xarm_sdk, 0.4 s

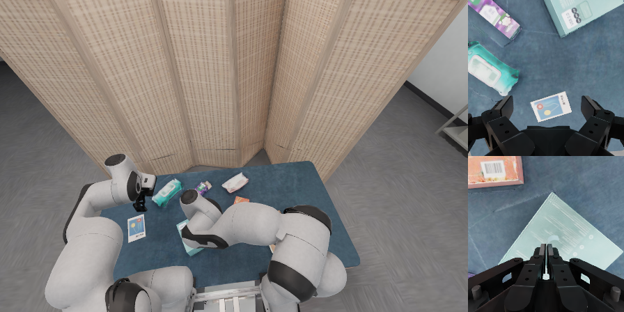R 271 126 164, 1 -1 -100, -90 44 -1, 2. L 356 376 297, 0 0 -100, -100 1 1, 85. Camera -78 -17 1147, 63 -4 -77, -6 -100 1
right.set_servo_cartesian([270.6, 126.3, 163.6, -179.2, -0.6, -115.8])
right.set_gripper_position(20)
left.set_servo_cartesian([355.7, 376.4, 297.3, 179.7, 0.2, -90.8])
left.set_gripper_position(849)

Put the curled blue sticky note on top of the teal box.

right.set_servo_cartesian([275.0, 151.7, 126.6, -179.7, -0.1, -114.9])
right.set_gripper_position(3)
left.set_servo_cartesian([356.8, 379.6, 295.2, 179.1, 0.5, -91.0])
